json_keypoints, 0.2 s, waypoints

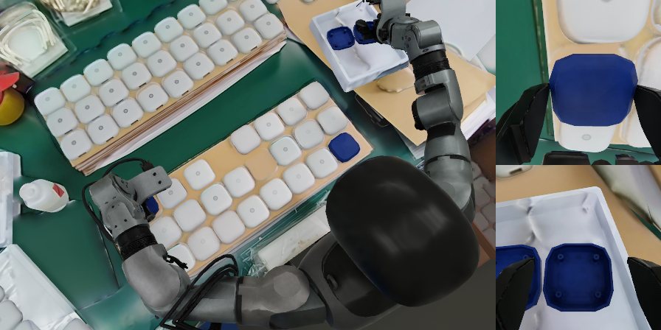R 425 -370 89, 68 -29 -68, -35 -94 4, 69. L 299 321 44, -1 -1 -100, -99 -10 1, 64. Camera 97 150 758, 23 -11 -97, -48 -88 -1
{"right": {"points": [343.9, -335.3, 170.3, 440.9, -328.2, 87.2, 409.8, -411.0, 90.9]}, "left": {"points": [299.2, 322.2, 164.4, 256.5, 317.1, 44.7, 340.5, 325.6, 44.2]}}

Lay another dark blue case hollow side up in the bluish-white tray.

{"right": {"points": [337.3, -315.3, 200.3, 432.5, -282.2, 121.8, 411.7, -366.7, 110.1]}, "left": {"points": [302.7, 304.7, 196.0, 276.8, 281.5, 76.0, 346.0, 286.4, 80.2]}}
